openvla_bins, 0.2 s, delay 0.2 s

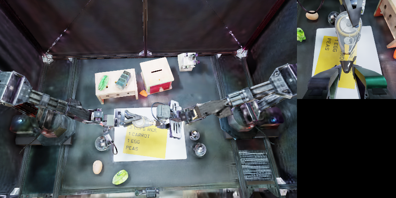R 45 109 833, -64 29 71, 3 -92 40, 18. L -41 87 823, 98 9 17, 19 -39 -90, 14. Camera 972, 1 -40 -92

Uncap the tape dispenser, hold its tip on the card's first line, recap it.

125 128 126 128 128 128 0 128 128 128 128 128 128 0
